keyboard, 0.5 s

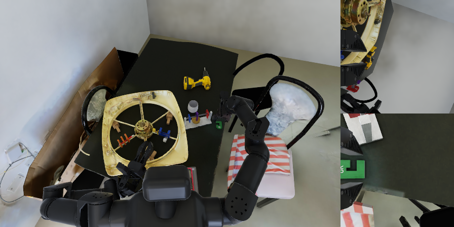R 321 1143 732, 2 97 26, 100 0 -8, 52. L -137 977 475, 37 -3 93, 87 -34 -36, 22. Camera 1185, -1 82 57, 100 2 0

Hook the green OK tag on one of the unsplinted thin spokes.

R> f12 w3 x1 L> x1
